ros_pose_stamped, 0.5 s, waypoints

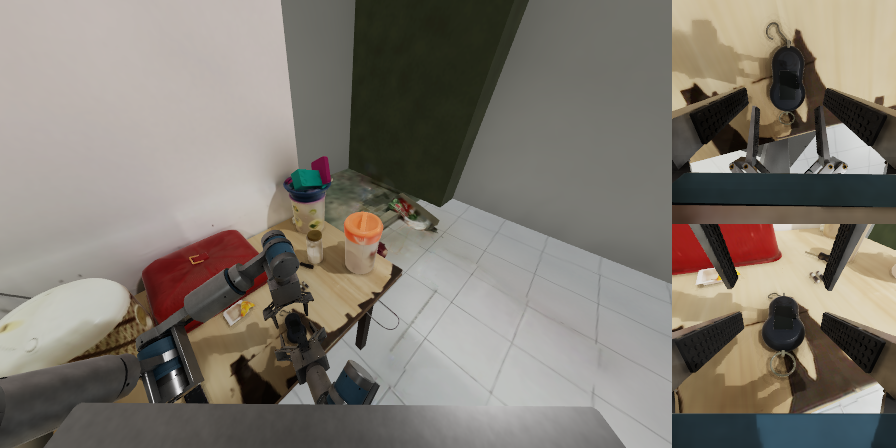R 405 134 51, 73 37 -57, 45 -89 0, 92. L 424 147 79, 0 0 -100, 44 -90 0, 92. Base. Camera 49 1 777, 79 0 -61, 1 -100 0
right_pose: {position: {x: 0.4051, y: 0.1344, z: 0.0506}, orientation: {x: -0.862, y: -0.206, z: -0.451, w: 0.109}}
right_gripper: {position: 0.0921}
left_pose: {position: {x: 0.4244, y: 0.1473, z: 0.0789}, orientation: {x: 0.974, y: 0.227, z: -0.001, w: 0.000}}
left_gripper: {position: 0.0920}
base: {forward: 0.0000, left: 0.0000, turn_left: 0.000}

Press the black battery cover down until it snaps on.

right_pose: {position: {x: 0.3986, y: 0.1311, z: 0.0642}, orientation: {x: -0.863, y: -0.204, z: -0.449, w: 0.109}}
right_gripper: {position: 0.0934}
left_gripper: {position: 0.0934}
